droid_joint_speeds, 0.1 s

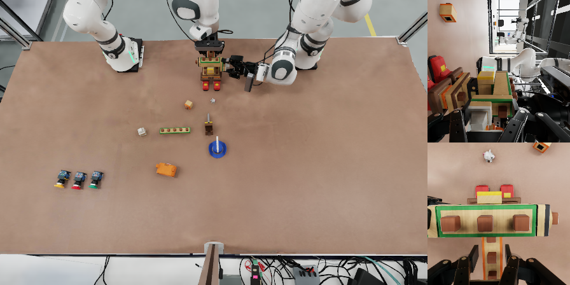R joints 76 9 6 -133 0 143 84, 69 -6 126, -1 2 -100, -2 -100 -2, 46. L joints -35 24 -11 -156 -119 96 91, 133 53 142, -25 -97 0, 1 -1 100, 63. Camera 826 28 928, -33 -2 -94, 0 100 -2

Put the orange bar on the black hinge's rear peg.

[-0.01, -0.10, 0.00, 0.02, 0.02, -0.12, -0.01, 0.49, 0.00, 0.00, 0.00, 0.00, 0.00, 0.00, 0.00, 0.74]
